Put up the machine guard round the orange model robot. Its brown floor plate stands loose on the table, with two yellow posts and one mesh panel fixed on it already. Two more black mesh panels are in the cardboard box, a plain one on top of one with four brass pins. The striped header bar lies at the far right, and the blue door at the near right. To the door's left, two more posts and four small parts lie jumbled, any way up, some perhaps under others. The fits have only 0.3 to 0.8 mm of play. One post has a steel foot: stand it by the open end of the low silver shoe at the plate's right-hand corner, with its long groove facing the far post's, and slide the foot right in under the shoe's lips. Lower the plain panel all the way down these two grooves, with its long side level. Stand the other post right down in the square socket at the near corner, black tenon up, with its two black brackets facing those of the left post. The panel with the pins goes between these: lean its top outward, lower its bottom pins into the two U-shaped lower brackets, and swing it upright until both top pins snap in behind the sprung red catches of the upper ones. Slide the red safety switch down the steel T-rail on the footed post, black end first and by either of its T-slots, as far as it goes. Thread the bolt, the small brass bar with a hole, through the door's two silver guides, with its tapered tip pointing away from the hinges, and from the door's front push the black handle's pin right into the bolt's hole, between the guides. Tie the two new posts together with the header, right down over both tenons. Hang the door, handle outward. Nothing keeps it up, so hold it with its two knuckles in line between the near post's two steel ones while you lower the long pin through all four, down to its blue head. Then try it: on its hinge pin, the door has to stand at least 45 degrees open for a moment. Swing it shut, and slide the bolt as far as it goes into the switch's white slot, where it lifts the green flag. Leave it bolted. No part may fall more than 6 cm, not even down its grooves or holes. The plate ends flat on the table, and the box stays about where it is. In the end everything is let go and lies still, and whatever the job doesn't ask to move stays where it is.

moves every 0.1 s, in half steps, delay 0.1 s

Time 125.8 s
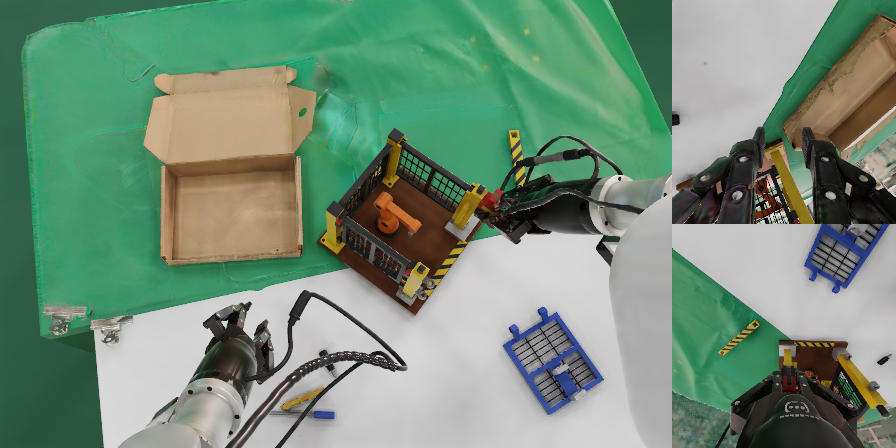C571 R559716328462587530438500422023e648625265 L467717286507581558565540436032e427598198

R500514500
R500510500
R502510498
R502512500
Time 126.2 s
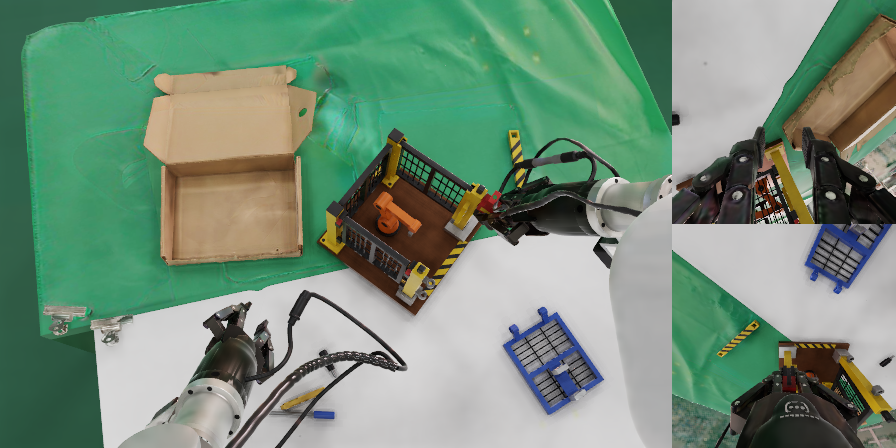C571 R559718328462587530438499422023e648625265 L467717286507581558565540436032e427598198

R502514500
R500510500
R500510500
R500512500
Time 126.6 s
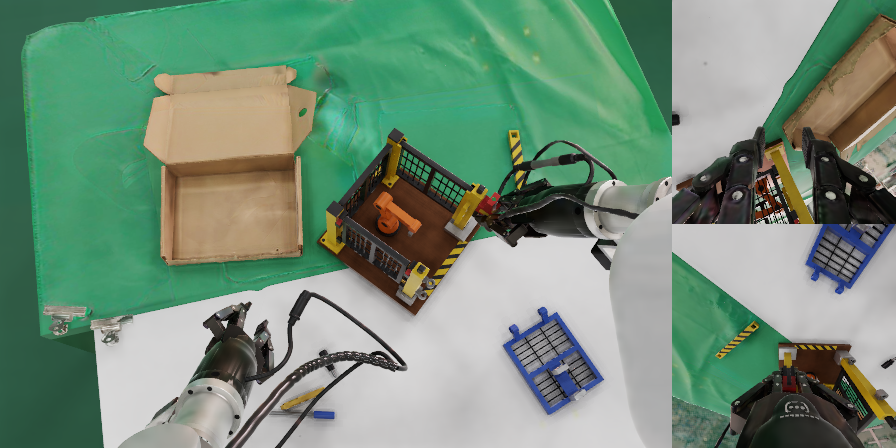C571 R559720328462587530438500422023e647626265 L467717286507581558565540436032e427598198

R502514500
R502510500
R502508500
R500508500
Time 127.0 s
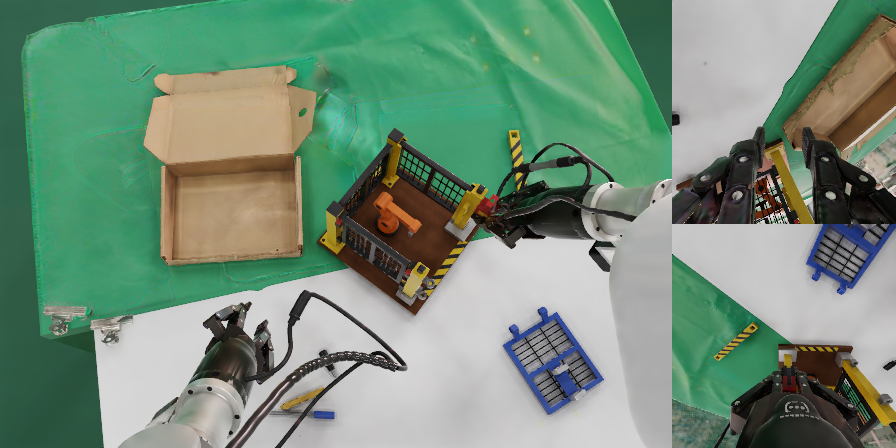C571 R559722328462587530438499422023e647627264 L467717286507581558565540436032e427598198

R500510500
R502508500
R502506500
R502506500e495510495
